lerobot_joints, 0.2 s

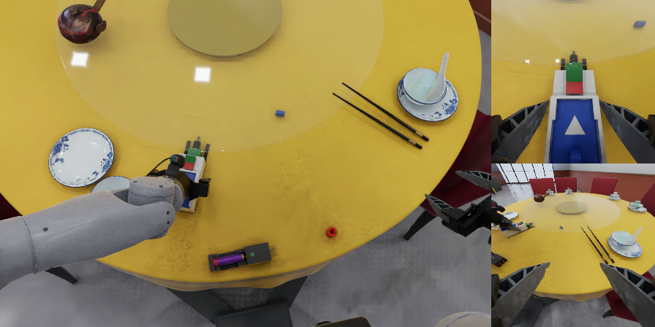R joints 6 50 -33 -119 49 7 34, 250 -402 195, 75 30 -59, 37 -93 0, 82. L joints 19 -46 27 -102 -104 10 39, 424 102 23, 50 -19 -85, -36 -93 0, 83. Camera 104 19 856, 37 -7 -93, -19 -98 0
{"right_j1.pos": 6.5, "right_j2.pos": 50.1, "right_j3.pos": -33.4, "right_j4.pos": -119.4, "right_j5.pos": 49.5, "right_j6.pos": 6.7, "right_j7.pos": 34.5, "right_grip.pos": 99, "left_j1.pos": 18.6, "left_j2.pos": -46.2, "left_j3.pos": 26.9, "left_j4.pos": -102.4, "left_j5.pos": -104.1, "left_j6.pos": 9.6, "left_j7.pos": 39.1, "left_grip.pos": 100}

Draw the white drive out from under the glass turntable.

{"right_j1.pos": 6.5, "right_j2.pos": 50.1, "right_j3.pos": -33.4, "right_j4.pos": -119.4, "right_j5.pos": 49.5, "right_j6.pos": 6.7, "right_j7.pos": 34.5, "right_grip.pos": 99, "left_j1.pos": 18.6, "left_j2.pos": -46.2, "left_j3.pos": 26.9, "left_j4.pos": -102.4, "left_j5.pos": -104.1, "left_j6.pos": 9.6, "left_j7.pos": 39.1, "left_grip.pos": 97}
